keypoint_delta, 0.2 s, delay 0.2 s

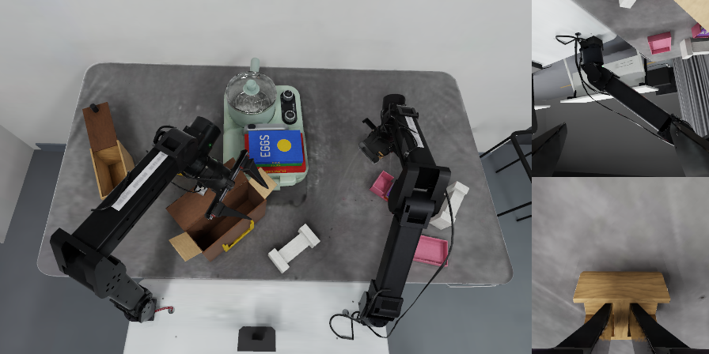R 417 915 500, 21 96 15, -59 0 81, 12. L 3 680 226, 80 49 -35, 46 -12 88, 76. Camera 941, 4 92 39, 100 -4 0

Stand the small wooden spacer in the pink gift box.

R500489500493501509507501490 L500500500498501496502500504
